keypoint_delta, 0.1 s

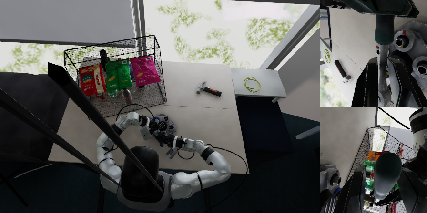R 7 844 271, -93 24 27, -27 -96 -5, 35. L 8 841 328, 72 69 -3, -69 71 -15, 12. Camera 986, 2 88 48, 100 -2 0

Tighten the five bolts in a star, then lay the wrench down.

R482495496509511507504522506 L500500500508492502492508498
